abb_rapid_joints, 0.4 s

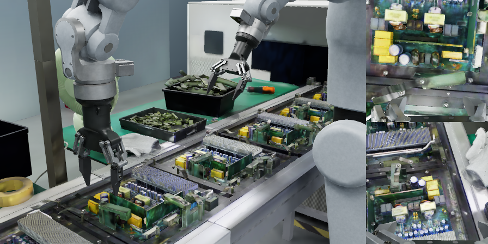R joints -132 -57 74 114 87 -19 -10, 396 17 158, 11 56 -82, 98 -18 1, 102. L joints 105 48 -5 -101 -50 -5 29, 329 502 85, 0 0 -100, -100 -9 1, 74. Camera -253 948 449, 61 -73 -31, -76 -64 0
T_ROB_R: MoveAbsJ [-132.5,-57.0,74.5,113.6,86.8,-19.0,-10.0], vmax, fine, tool0;
T_ROB_R: g_MoveTo 101.6;
T_ROB_L: MoveAbsJ [105.0,47.9,-5.0,-101.4,-49.8,-5.3,29.2], vmax, fine, tool0;
T_ROB_L: g_MoveTo 74.5;

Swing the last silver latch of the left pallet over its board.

T_ROB_R: g_MoveTo 101.8;
T_ROB_L: MoveAbsJ [106.2,47.6,-5.5,-98.6,-46.8,-8.5,29.7], vmax, fine, tool0;
T_ROB_L: g_MoveTo 83.5;
